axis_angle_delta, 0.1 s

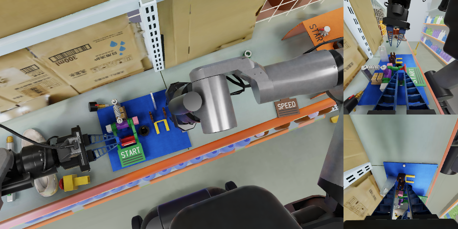R 352 -33 93, 20 23 -95, -98 4 -20, 28. L 324 141 80, -3 -97 -23, -100 3 1, 14. Camera 205 11 846, 18 -6 -98, -33 -94 0

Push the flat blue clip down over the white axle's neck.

right position: 0.0 0.0 0.0; rotation: -0.50 0.37 -0.78 0.1; gripper: 2.8
left position: 0.0 0.0 -0.4; rotation: 0.01 0.88 -0.48 0.1; gripper: 0.0
